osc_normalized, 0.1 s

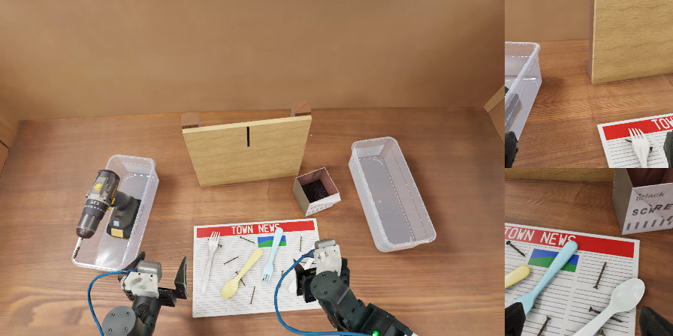R 224 -117 128, 75 21 -62, 21 -97 -8, 73. L 230 224 159, 96 -16 -25, -16 -99 2, 95. Camera 45 21 933, 47 -1 -88, -3 -100 -1

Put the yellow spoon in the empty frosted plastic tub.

[-0.004, 0.106, -0.067, 0.038, 0.174, -0.094, -0.33, 0.000, 0.000, 0.000, 0.000, 0.000, 0.000, -1.00]
